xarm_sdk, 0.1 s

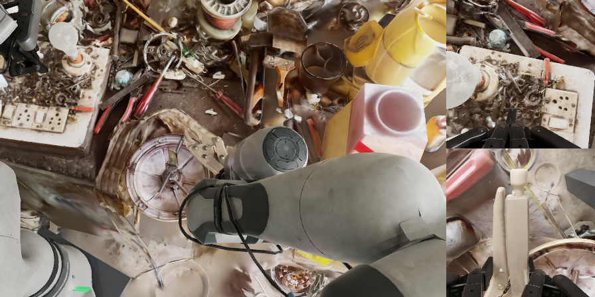R 360 101 62, 11 31 -94, -93 37 2, 46. L 359 570 131, 13 -23 -96, -86 -52 1, 0. Camera 46 -60 1013, 35 19 -92, 48 -88 0
right.set_servo_cartesian([360.4, 101.1, 62.1, 179.0, 19.4, -111.8])
right.set_gripper_position(440)
left.set_servo_cartesian([358.5, 570.2, 130.7, 179.7, -15.3, -58.9])
left.set_gripper_position(3)

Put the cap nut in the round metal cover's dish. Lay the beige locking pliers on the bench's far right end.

right.set_servo_cartesian([357.8, 98.6, 61.9, 179.1, 19.1, -111.7])
right.set_gripper_position(61)
left.set_servo_cartesian([358.0, 571.0, 131.0, 179.5, -14.9, -58.7])
left.set_gripper_position(4)
